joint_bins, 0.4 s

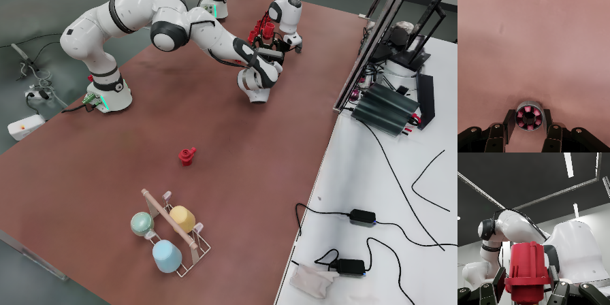R joints 16 63 12 -78 105 78 -132, 534 18 267, -27 82 51, 92 38 -12, 59. L joints -34 47 0 -90 -1 136 -48, 594 162 24, 0 0 -100, 29 -96 0, 35. Camera 853 -1126 859, -22 56 -80, 89 44 6

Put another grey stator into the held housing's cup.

131 136 128 143 127 125 119 57 128 128 128 128 128 128 128 0
